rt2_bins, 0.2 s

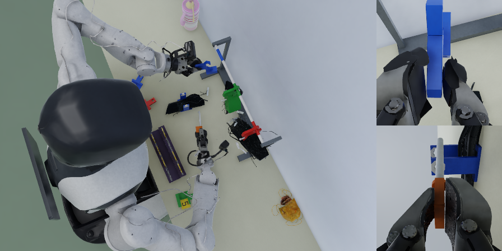R 380 30 76, 33 94 -8, -1 -8 -100, 8. L 460 256 274, 87 -23 -44, -27 -96 -3, 11. Camera 193 -221 1330, 11 23 -97, 92 -40 1

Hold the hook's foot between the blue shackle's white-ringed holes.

0 128 128 128 128 128 128 255 122 127 120 132 131 101 255
